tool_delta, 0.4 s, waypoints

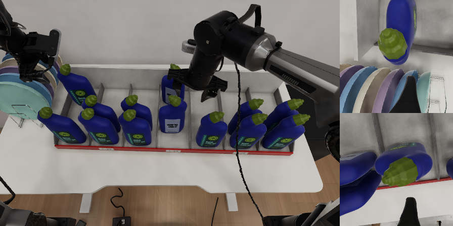R 62 446 324, -10 99 10, 98 12 -18, 60. L -359 447 407, 0 99 17, 8 17 -98, 61. Camera 725, 1 86 51, 100 -1 0

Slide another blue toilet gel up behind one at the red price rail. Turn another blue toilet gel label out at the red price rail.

R513468513505501616501 L509448514505498493501
